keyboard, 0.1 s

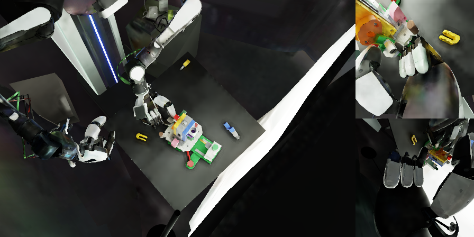R -246 1067 268, 72 14 69, -30 -83 48, 54, tips 35 114 71, 39 35 78, 22 74 5, 36 74 -9, 47 74 -25. L -25 1169 327, 95 26 -16, -31 84 -44, 30, tips 43 -101 76, 42 -43 77, 28 -73 16, 41 -70 3, 56 -67 -11. Camera 1244, 0 96 27, 100 0 0

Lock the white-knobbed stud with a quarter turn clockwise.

R> z6 L> a10 r6 w3 z6
